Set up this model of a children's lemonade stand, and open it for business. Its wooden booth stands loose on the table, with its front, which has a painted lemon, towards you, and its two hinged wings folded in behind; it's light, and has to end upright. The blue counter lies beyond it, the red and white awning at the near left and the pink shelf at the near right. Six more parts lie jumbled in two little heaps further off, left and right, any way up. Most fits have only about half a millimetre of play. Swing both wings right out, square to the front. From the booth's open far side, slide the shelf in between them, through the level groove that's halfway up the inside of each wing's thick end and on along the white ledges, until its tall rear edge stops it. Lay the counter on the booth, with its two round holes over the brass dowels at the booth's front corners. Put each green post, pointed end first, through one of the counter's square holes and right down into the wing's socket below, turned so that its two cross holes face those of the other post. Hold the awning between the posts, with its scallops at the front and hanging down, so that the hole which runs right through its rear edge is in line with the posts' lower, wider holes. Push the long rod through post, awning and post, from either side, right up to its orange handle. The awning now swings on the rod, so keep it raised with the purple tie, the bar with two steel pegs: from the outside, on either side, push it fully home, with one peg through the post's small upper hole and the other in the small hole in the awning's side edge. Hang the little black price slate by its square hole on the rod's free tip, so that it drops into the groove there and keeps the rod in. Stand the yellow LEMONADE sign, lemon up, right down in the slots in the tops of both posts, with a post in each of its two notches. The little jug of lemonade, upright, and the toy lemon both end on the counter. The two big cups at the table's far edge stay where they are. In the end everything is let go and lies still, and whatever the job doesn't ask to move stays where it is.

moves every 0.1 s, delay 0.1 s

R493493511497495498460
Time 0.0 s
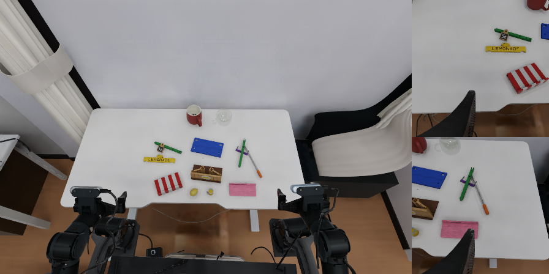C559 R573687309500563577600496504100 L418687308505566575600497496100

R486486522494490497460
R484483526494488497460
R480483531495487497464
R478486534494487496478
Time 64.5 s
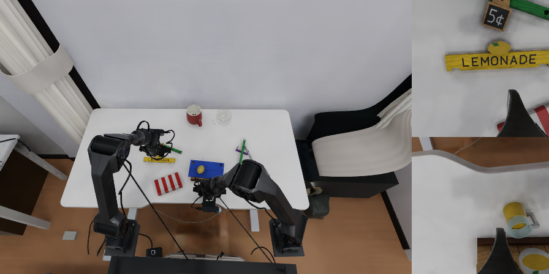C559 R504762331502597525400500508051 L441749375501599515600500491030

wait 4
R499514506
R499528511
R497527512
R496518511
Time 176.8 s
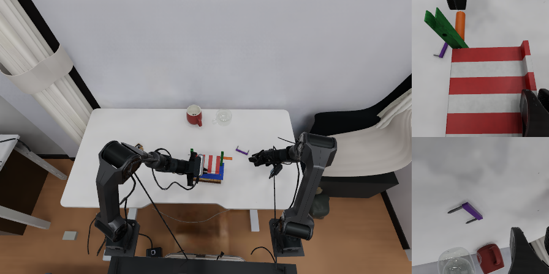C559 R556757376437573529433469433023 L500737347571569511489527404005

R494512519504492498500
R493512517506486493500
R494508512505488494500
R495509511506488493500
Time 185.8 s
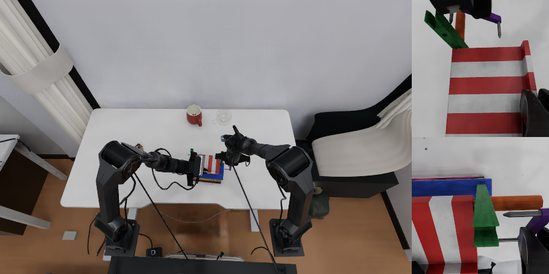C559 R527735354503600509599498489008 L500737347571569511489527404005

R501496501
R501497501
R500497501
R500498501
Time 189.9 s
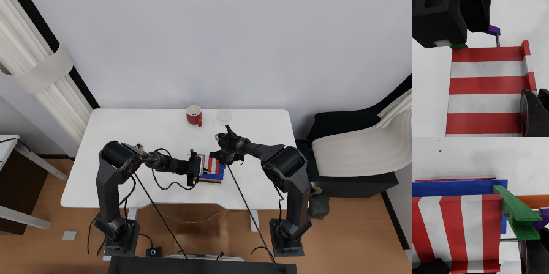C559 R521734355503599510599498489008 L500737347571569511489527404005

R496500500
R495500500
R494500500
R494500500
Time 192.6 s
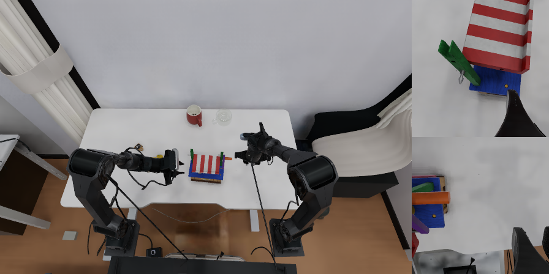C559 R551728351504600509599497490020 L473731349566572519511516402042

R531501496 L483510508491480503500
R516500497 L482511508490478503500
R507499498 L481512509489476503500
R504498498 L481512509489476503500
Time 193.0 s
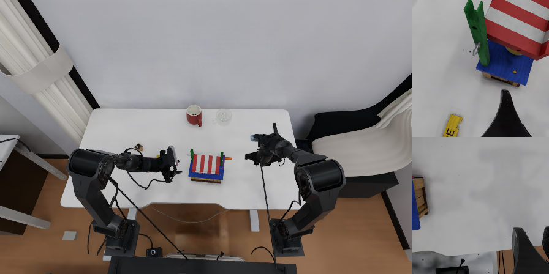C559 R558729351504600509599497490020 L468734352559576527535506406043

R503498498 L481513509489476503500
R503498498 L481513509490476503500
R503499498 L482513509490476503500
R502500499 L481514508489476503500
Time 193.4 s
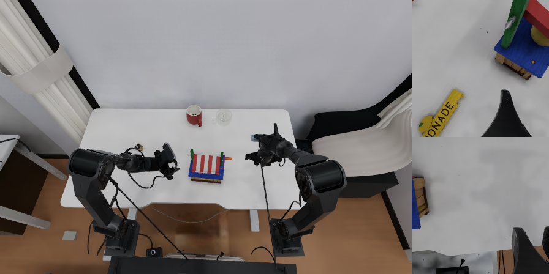C559 R558728350504599509599497490020 L463737356550580533557498418043

L481515508489475502500
L481515509489475502500
L482514509490476502500
L482514509490475502500
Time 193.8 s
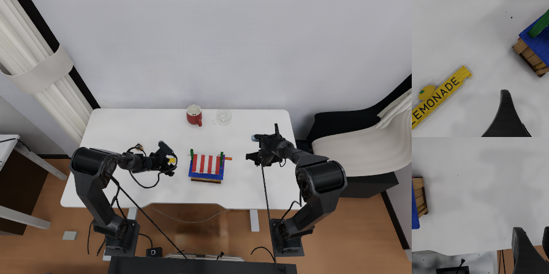C559 R559728350504599509599497490020 L458740359540584536576492436043

L482514508490476501500
L481514508490476501500
L481513507490476501500
L481513507491476501500
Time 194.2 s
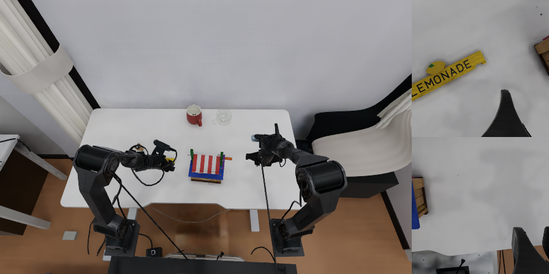C559 R559728350504599509599497490020 L455743362532587537588487455043

L480513507491476501500
L480514507491476501500
L480513507491475501500
L480513507491475501500
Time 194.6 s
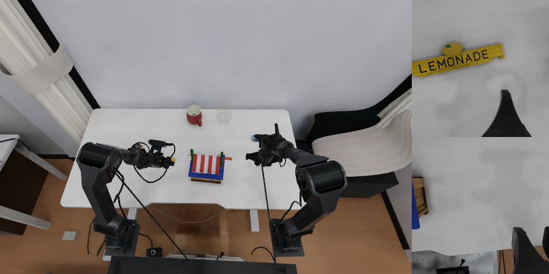C559 R559728350504599509599497490020 L450746365523590537597484480043

L480513506491475500500
L480513505491475500500
L480513505491474500500
L480512505491474500500
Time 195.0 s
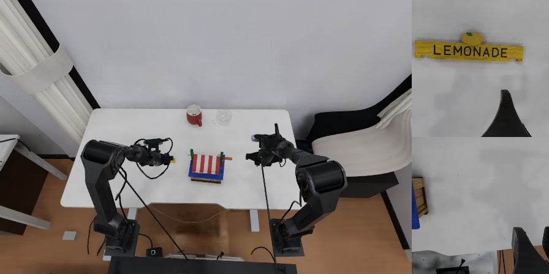C559 R559728350504599509599497490020 L446750368513593534598482510043

L480512505491474499500
L480512504491474499500
L481513503491474499500
L481513502492475499500
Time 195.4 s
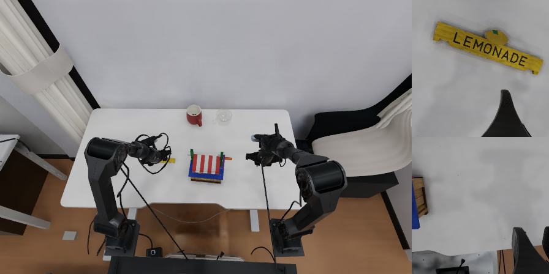C559 R559728350504599509599497490020 L441753371506595530591482537043

L482512502492474498500
L482512502492473498500
L482511502491473498500
L482512502491473498500
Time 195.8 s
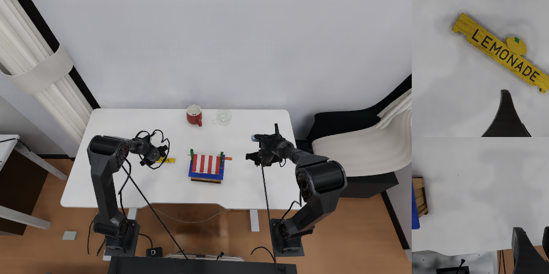C559 R559728350504599509599497490020 L438755373502596527579482559043

L483512501491473497500
L483512501492474497500
L483511500492474497500
L484511500492475497500
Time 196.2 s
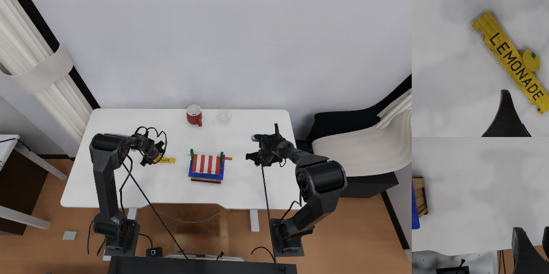C559 R559728350504599509599497490020 L434758376499598520556483581043

L484511500492475497500
L485511500492475496500
L488509497493482498500
L489508497493484498500
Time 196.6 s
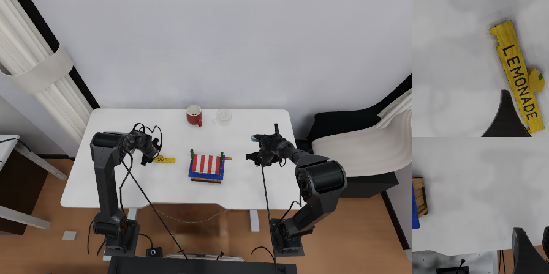C559 R559728350504599509599497490020 L431760378499599516536486592043

L490508497493485498500
L490508497494484497500
L490508497494484497500
L490508497494484497500
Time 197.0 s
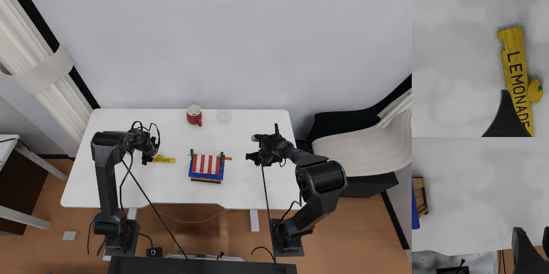C559 R559728350504599509599497490020 L429762380500599512520488597043

L490507497493485497500
L491506496494488498500
L494505494495492499500
L496504493496495500500
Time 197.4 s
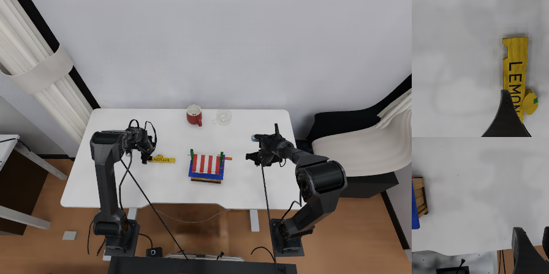C559 R559728350504599509599497490020 L427763381501600510509490599043

L497504493496498500500
L497503493496498500500
L497503493496499500500
L497502494497499500500
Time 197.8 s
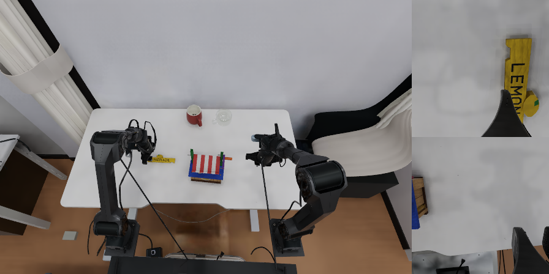C559 R559728350504599509599497490020 L427763380501600508507492599043

L498502496
L499501498
hold
hold
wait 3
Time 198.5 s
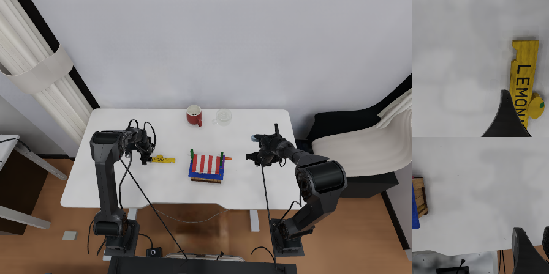C559 R559728350504599509599497490020 L426764379500600506506494600043

L500514502
L501528504501501500500
L501528505
L501520508503500500500
L500509510504500500500
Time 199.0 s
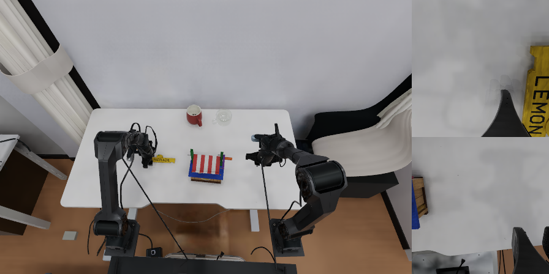C559 R559728350504599509599497490020 L426772378501600504506496600043

L500504510504500500500
L500504507503500500500
L500504506
L500504505
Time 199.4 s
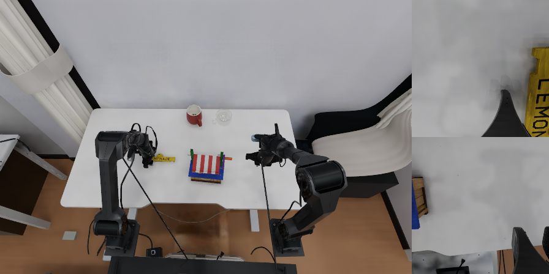C559 R559728350504599509599497490020 L426772378501600505506495600043

L500504505
L500504505502500500460
L500504505502500500460
L499504500500500500472
L499504497499501500491
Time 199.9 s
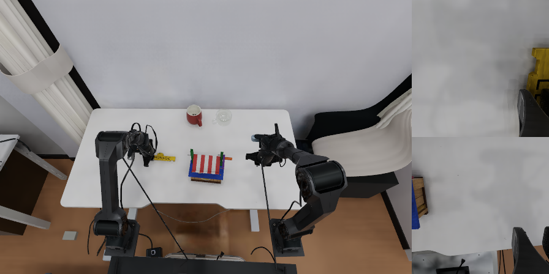C559 R559728350504599509599497490020 L426772381501600508506492599000

L500504496
L500503496
L500503497
L500503497
L500503497
R491494511504495503511 L500489496
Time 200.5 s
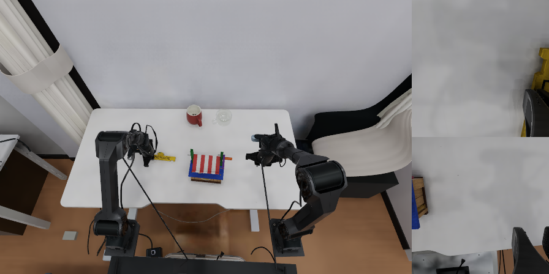C559 R559728350504599509599497490020 L426772381501600508506492599000

R482489522507489506511 L501474494
R483490522506490506506 L501476494
R482489523507490506500 L508465503503502499500
R482490522506489506500 L516456512508504498500
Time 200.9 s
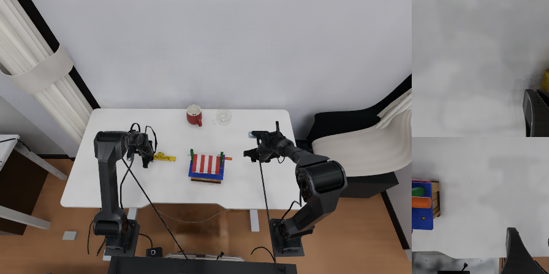C559 R553725356495599516600505501031 L427768378501600507507493600000

R481490523506488506500 L521451515511506497500
R480490525507487507500 L529453517513507496500
R480489526507487507500 L533456518515508495500
R481490525507488507500 L534459519516508495500
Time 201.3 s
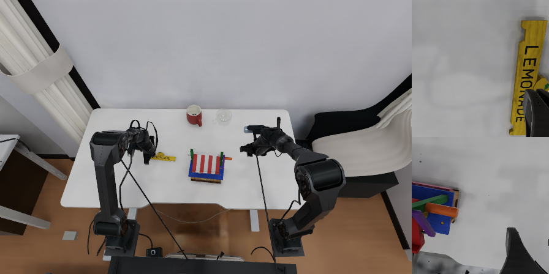C559 R547722364485596522598512515031 L435758381506599516514483598000

R480489524506488507500 L535459521518509495500
R479489524506487507500 L536458522519509495500
R480490522506488506500 L535458521518509495500
R477488524507486508500 L532460519517508496500
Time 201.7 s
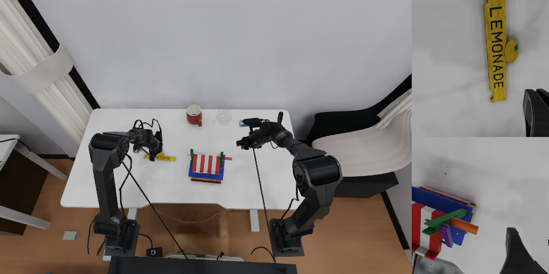C559 R542719370476594526595517527031 L444751384512595528521470593000

R474487528508484509500 L529462518516508497500
R472485531509482510500 L528463517516508498500
R470484531509481510500 L528463517516508498500
R470484530508480510500 L528463517516508498500
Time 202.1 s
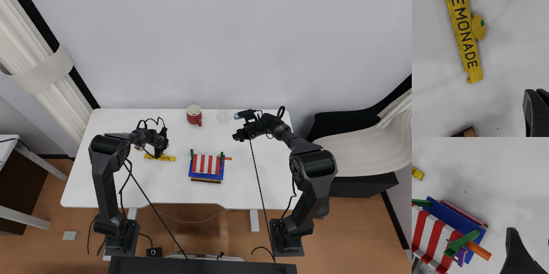C559 R532713383460586531585523547031 L453744388518590540529457585000

R470484530508480510500 L528463517517508498500
R469484529508480511500 L528463517517508498500
R469484529509481511500 L529462516517508498500
R479489518506486508500 L533460518518508498500
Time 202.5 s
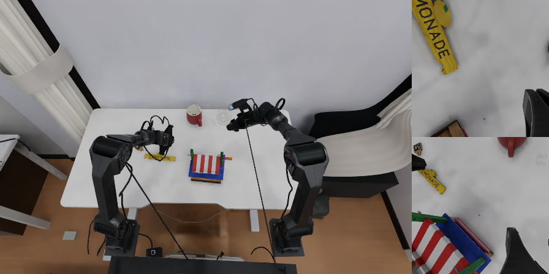C559 R523709393445578530571526565031 L461739392522584549535446576000

R488494508503492504500 L538458520520509497500
R495498501500496502500 L536459519519509497500
R497499499 L538458521520509497500
R497499499 L540457522521509497500
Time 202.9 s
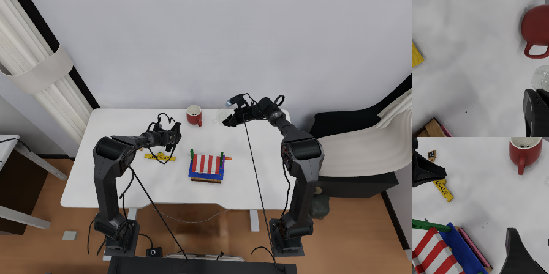C559 R522708394442576529568526569031 L469734395528577558540436566000

R498499499 L535460520519507497500
R498499499 L536462519519507498500
L538464519519507498500
L533468517517506498500
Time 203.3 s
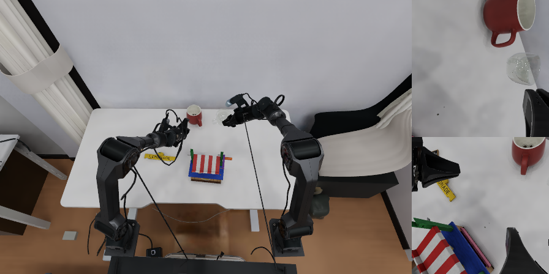C559 R521708394441576528567527569031 L480727400534566567544426550000

L536466517518508494500
L538464517518510491500
L533466514515509491500
L533466513515510490500
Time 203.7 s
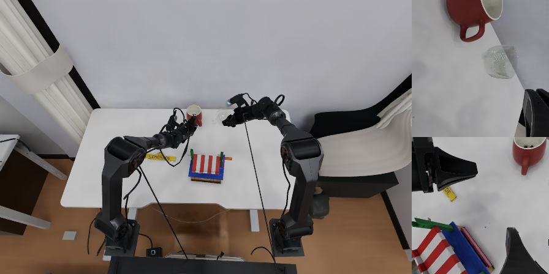C559 R521708394441576528567527569031 L490723404543554572543417536000

L531466513514510490500
L530467512513510489500
L523469510510508492500
L519471509509507492500
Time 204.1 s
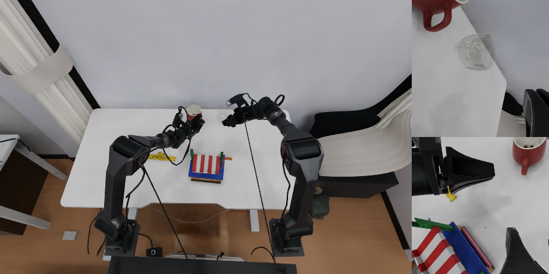C559 R521708394441576528567527569031 L499720406555543572539411524000

L516472509508506493500
L515472508508506493500
L514472507508505494500
L512473507507505494500
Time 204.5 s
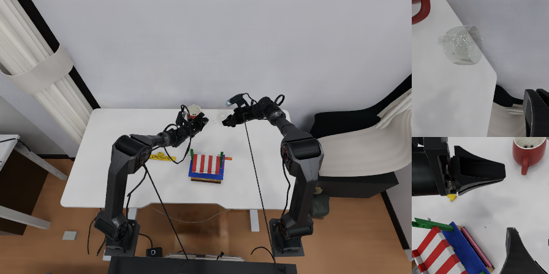C559 R521708394441576528567527569031 L502719407560539570536409520000

L512473507507505494500
L512473507507505494500
L511473506507504494500
L508475505506503495500
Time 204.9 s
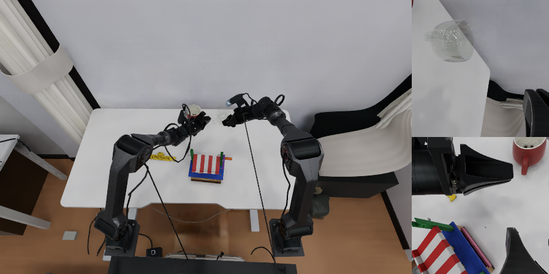C559 R521708394441576528567527569031 L505718408565534568533407516000

L506476504505502496500
L504477504505501497500
L504477504505501497500
L504477504505501498500
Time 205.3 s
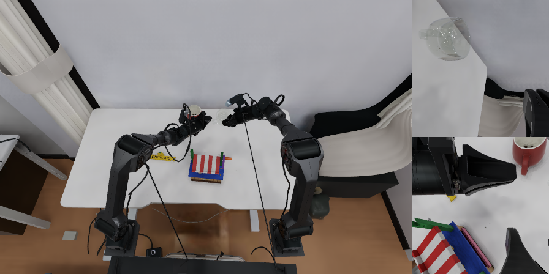C559 R521708394441576528567527569031 L505717409566533568531406516000

L504477504505501498500
L503479503504501498500
L502483502503500498500
L501486502503500498500
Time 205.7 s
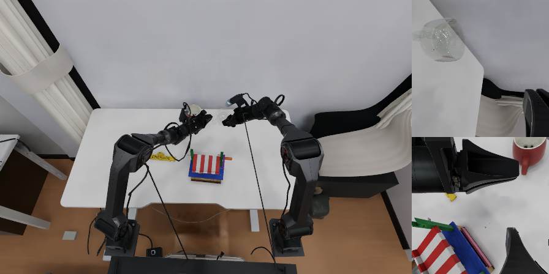C559 R521708394441576528567527569031 L506713409567530568530406513000

L500492501
L500497500
hold
hold
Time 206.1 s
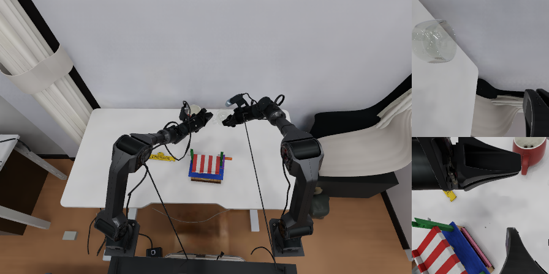C559 R521708394441576528567527569031 L506712409567529568530405511000

hold
L487509496495496505540
L475518492491493509540
L472522492490492510532
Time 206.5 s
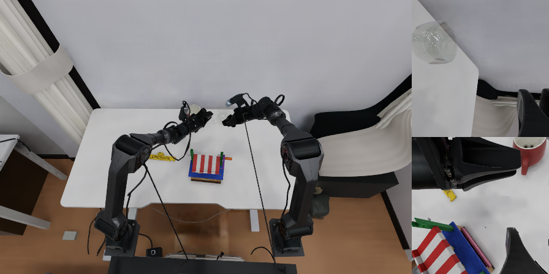C559 R521708394441576528567527569031 L503713408563534570533407515036

L468528490488491512513
L465530489487491513500
L469526489488492511500
L467527489487492511500
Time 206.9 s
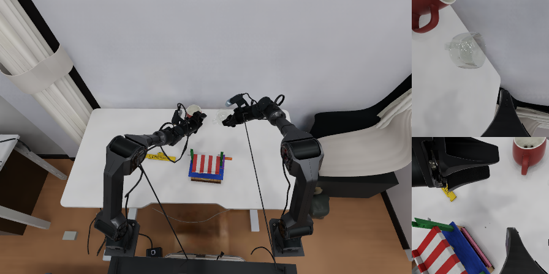C559 R521708394441576528567527569031 L493719406552548571542414528043

L465529487486492511500
L469527488487493510500
L467528486485493509500
L465530485484492509500
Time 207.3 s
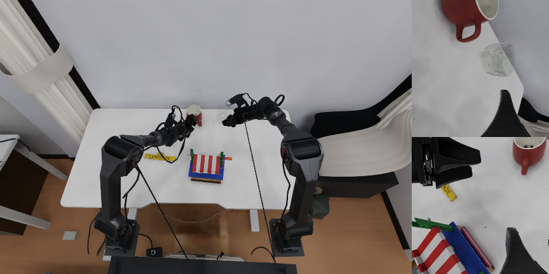C559 R521708394441576528567527569031 L483726403541561568547422542044

L468527486485493508500
L467529485484493508500
L464530484483493508500
L467529483484493507500
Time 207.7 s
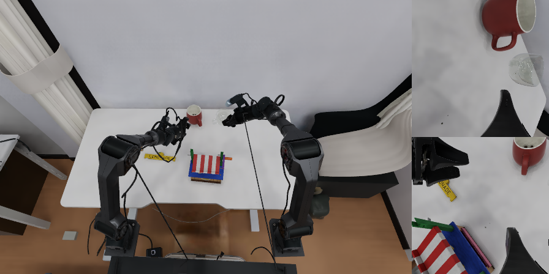C559 R521708394441576528567527569031 L474732401532572562549432554044

L465529483483492506500
L464530483482492506500
L469527484483494505500
L469528483482494503500
